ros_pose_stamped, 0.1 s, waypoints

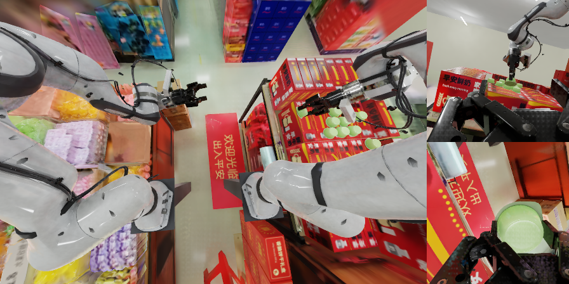R 370 -539 488, 0 56 -83, 31 79 53, 64. L 469 -24 558, 1 -97 25, -96 6 26, 88. Camera 75 2 1094, 25 -7 -97, -8 -100 5
right_pose: {position: {x: 0.3700, y: -0.5389, z: 0.4883}, orientation: {x: -0.149, y: -0.945, z: -0.286, w: 0.047}}
right_gripper: {position: 0.0637}
left_pose: {position: {x: 0.4694, y: -0.0245, z: 0.5578}, orientation: {x: 0.489, y: -0.367, z: 0.480, w: 0.629}}
left_gripper: {position: 0.0875}

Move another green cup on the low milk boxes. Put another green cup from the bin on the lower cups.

right_pose: {position: {x: 0.3585, y: -0.5562, z: 0.4875}, orientation: {x: -0.151, y: -0.951, z: -0.265, w: 0.046}}
right_gripper: {position: 0.0235}
left_pose: {position: {x: 0.4699, y: -0.0244, z: 0.5580}, orientation: {x: 0.489, y: -0.369, z: 0.479, w: 0.629}}
left_gripper: {position: 0.0878}
